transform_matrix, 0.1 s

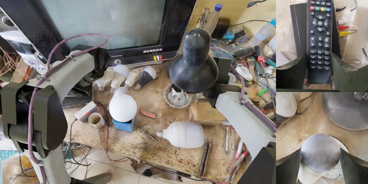R 490 -111 73, 59 46 -67, 33 -89 -32, 67. L 373 328 76, -15 75 -65, 98 20 0, 44. Camera 145 10 628, 44 9 -89, 20 -98 0
right matrix: 0.740 0.327 0.588 0.490 0.028 -0.889 0.458 -0.111 0.672 -0.322 -0.667 0.073; gripper: 0.067
left matrix: -0.130 0.980 -0.151 0.373 0.632 0.200 0.749 0.328 0.764 0.002 -0.645 0.076; gripper: 0.044

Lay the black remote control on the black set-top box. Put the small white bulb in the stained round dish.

right matrix: 0.764 0.308 0.567 0.481 0.027 -0.893 0.449 -0.112 0.645 -0.328 -0.690 0.054; gripper: 0.057
left matrix: -0.117 0.982 -0.148 0.371 0.633 0.189 0.751 0.329 0.765 -0.005 -0.644 0.069; gripper: 0.033
